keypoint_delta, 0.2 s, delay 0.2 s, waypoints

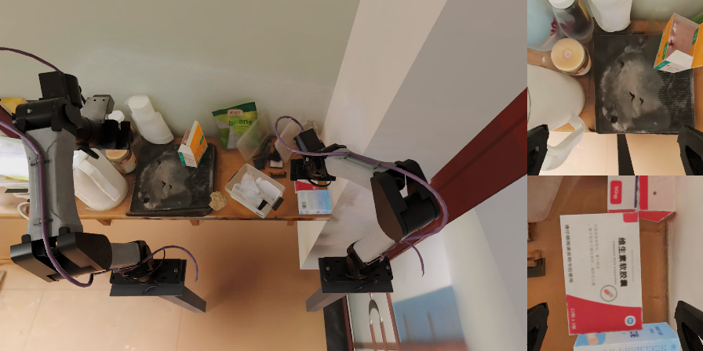R 165 843 496, 5 92 40, 100 -4 -3, 90. L -385 606 452, -2 88 47, 100 0 3, 90. Camera 922, 1 87 50, 100 -1 0

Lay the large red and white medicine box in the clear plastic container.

R497509507490498497490503505
